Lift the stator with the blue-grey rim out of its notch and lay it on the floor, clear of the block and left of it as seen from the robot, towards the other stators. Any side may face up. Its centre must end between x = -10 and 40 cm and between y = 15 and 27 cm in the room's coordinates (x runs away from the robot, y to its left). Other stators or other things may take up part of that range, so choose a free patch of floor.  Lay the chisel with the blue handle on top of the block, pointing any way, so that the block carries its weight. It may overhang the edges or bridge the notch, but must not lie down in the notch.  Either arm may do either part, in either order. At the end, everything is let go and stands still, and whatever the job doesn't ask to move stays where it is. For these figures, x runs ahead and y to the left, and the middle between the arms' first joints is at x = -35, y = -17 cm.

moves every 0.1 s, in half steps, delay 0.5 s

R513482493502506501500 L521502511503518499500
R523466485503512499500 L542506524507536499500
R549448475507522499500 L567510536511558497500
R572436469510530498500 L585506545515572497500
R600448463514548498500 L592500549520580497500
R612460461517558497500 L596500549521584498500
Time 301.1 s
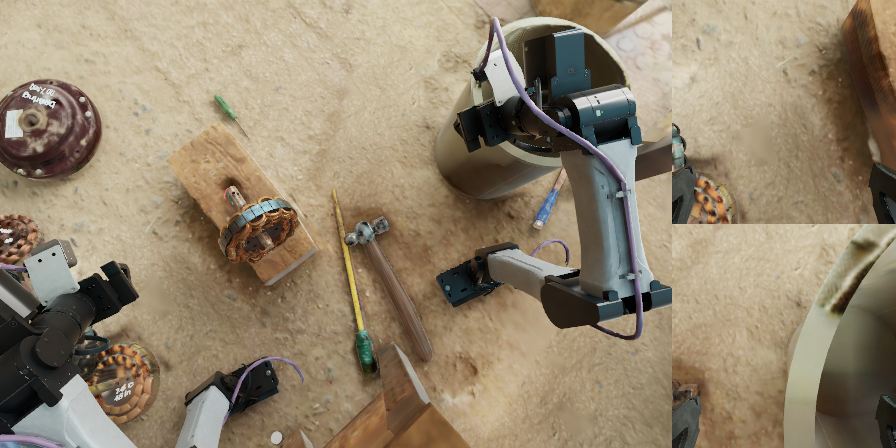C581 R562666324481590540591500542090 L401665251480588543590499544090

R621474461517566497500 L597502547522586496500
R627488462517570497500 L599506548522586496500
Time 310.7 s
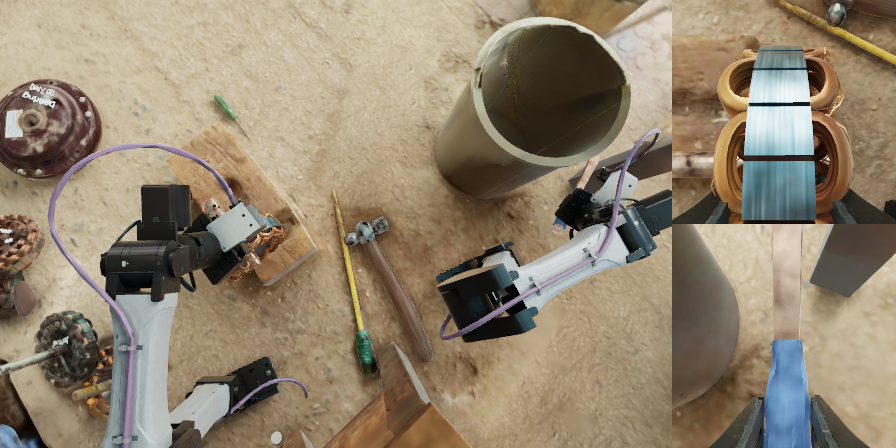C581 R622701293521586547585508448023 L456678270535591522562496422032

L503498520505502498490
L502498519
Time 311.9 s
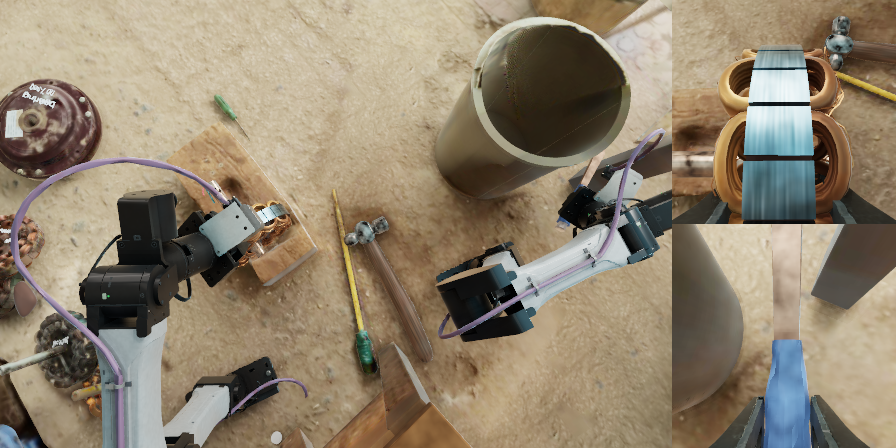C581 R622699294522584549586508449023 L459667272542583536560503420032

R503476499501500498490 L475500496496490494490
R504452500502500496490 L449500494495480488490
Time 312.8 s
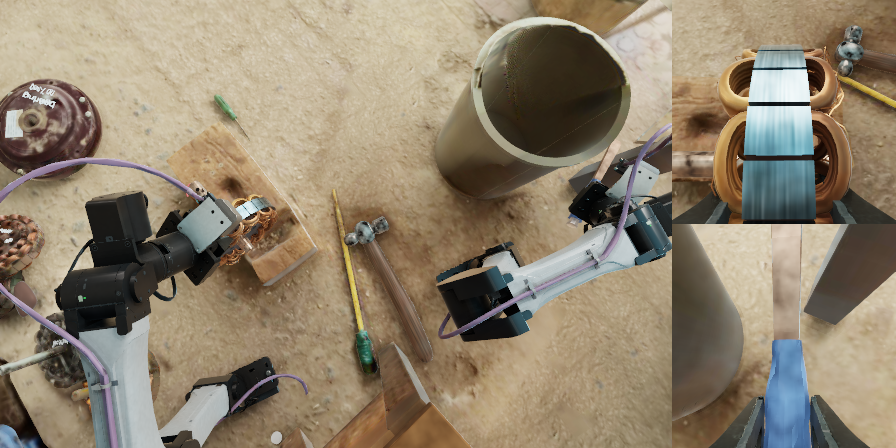C581 R624688295527581552586504449023 L450665273543580541570499428032

R398462546490458511490 L415544472482462443490
R383490553488452510490 L425554475484466444490
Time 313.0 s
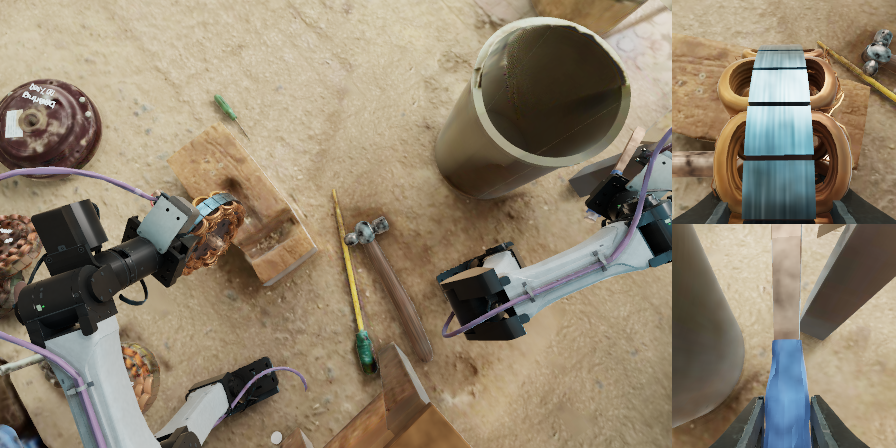C581 R625675295531578554586501449023 L435666273539580546581494442032

R385502554487454507490 L433562477486468444490
R387510550489456503490 L439568478489468443490
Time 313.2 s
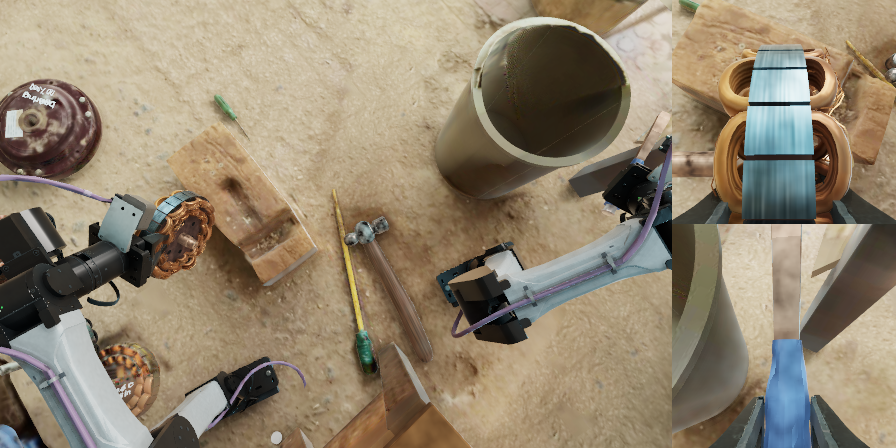C581 R624663297533576556587499451023 L422668272536579550589487457032

R391512546490460502490 L443570480492468442490
R389512537491460500490 L457570483493468443490
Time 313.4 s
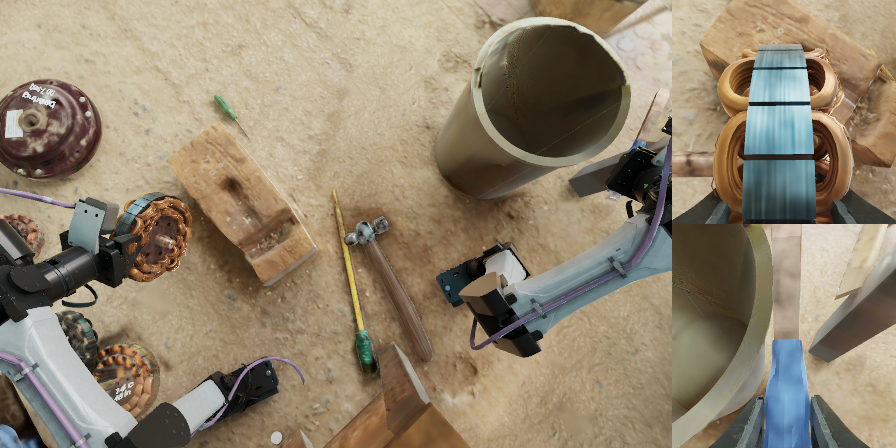C581 R617655302527575560592499460023 L409671271534578553593479470032

R383512535494460499490 L472570485494468441490
R378514528496460500490 L506566488495474444490
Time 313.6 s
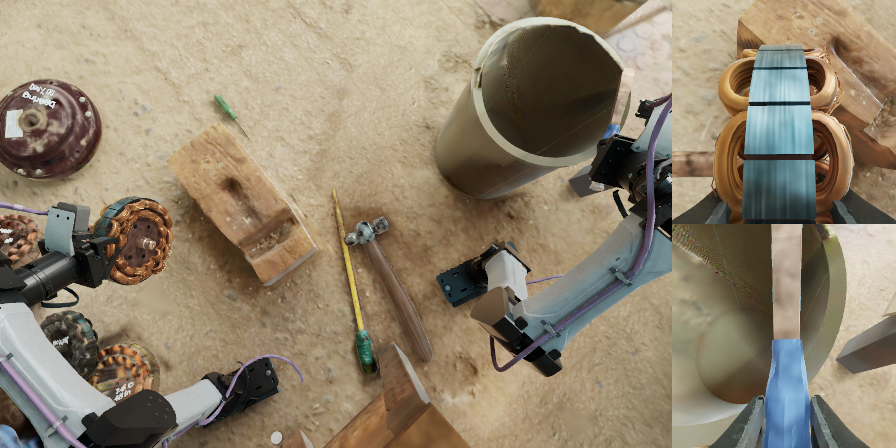C581 R606653307515576563597499478023 L398677270533578554594473481032

R375516521496460498490 L537568490497480445490
R372520513496460500490 L567564487499486445490
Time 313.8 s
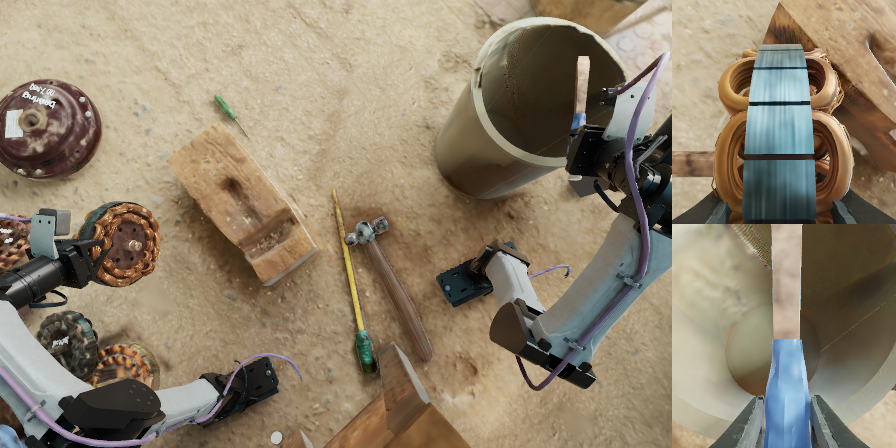C581 R594653311503578563600500495023 L388684269532577555594469489032

R371526510496460500490 L580564485498490443490
R370532508497462501490 L582562484498492443490
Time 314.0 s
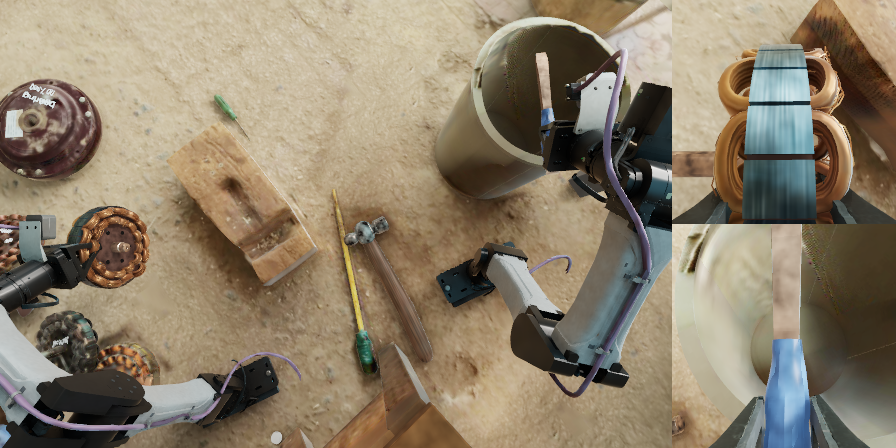C581 R583654313492579560599501511023 L379692269530577556594466497032

R366538508498460499490 L580560485499494445490
R360548507496466498490 L576538487499494450490
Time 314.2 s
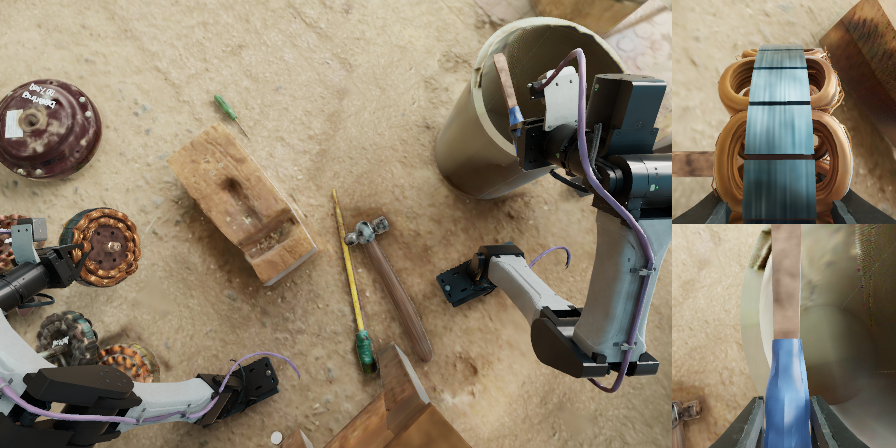C581 R571655314482581557596502527023 L372697269526577558594466503032

R355552507496472498490 L577524486498496452490
R349558506497480496490 L579526477492496451490
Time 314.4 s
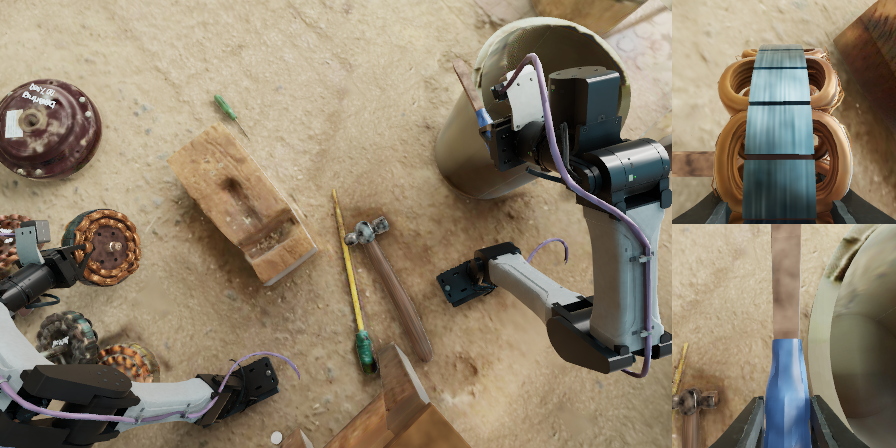C581 R559657314473582551591504541023 L371703269526576559594465505032

R348560503497486496490 L580526476490498450490
R346564502499490497490 L581526474490498450540
